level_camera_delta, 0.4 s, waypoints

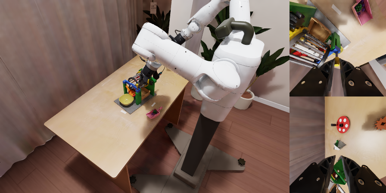R 175 635 1172, -66 75 2, 70 64 -32, 17. L -44 674 814, -51 86 -1, 1 -1 -100, 14. Camera 856, 0 69 72, 100 0 0

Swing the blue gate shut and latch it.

R500500500500500500499 L500506501500500500486
